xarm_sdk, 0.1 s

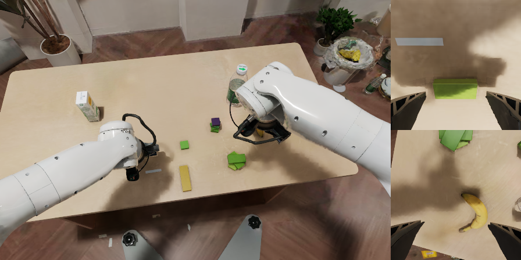R 505 -239 146, 16 -30 -94, 88 48 0, 79. L 512 155 30, 34 2 -94, -6 100 0, 73. Camera 175 13 772, 47 -6 -88, -11 -99 1
right.set_servo_cartesian([504.9, -238.7, 146.1, -179.9, 19.9, 118.9])
right.set_gripper_position(850)
left.set_servo_cartesian([511.9, 155.4, 30.3, -179.9, 19.9, -176.6])
left.set_gripper_position(780)

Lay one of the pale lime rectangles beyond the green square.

right.set_servo_cartesian([504.9, -238.7, 146.2, -179.9, 20.0, 118.9])
left.set_servo_cartesian([511.8, 154.5, 23.1, -179.9, 19.9, -176.6])
